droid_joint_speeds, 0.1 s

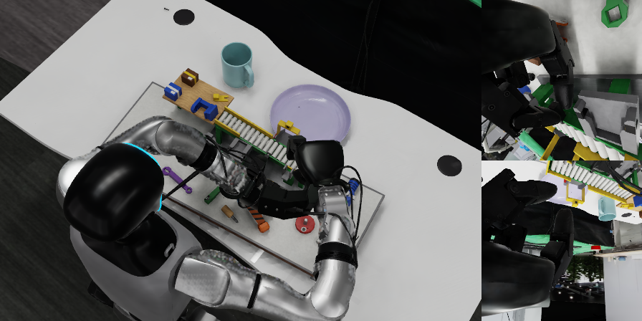R joints -39 -77 41 -6 -3 -18 -9, 316 -118 255, 20 46 -87, 52 70 49, 20, tips -9 71 130, -7 99 128, -48 45 62. L joints -87 1 -121 30 97 -29 4, 365 -23 108, 99 -11 -9, 8 -2 100, 10, tips 6 -81 128, 9 -93 127, -40 -46 63. Camera -286 -384 1383, 42 27 -86, 55 -84 0

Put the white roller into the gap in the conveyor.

[0.00, 0.00, 0.00, 0.00, 0.00, 0.00, 0.00, 0.75, 0.000, 0.000, 0.000, 0.000, 0.000, 0.000, 0.000, 0.000, 0.000, -0.09, -0.07, -0.20, 0.00, -0.15, 0.08, -0.04, 1.00, 0.000, 0.000, 0.000, 0.000, 0.000, 0.000, 0.000, 0.000, 0.000]
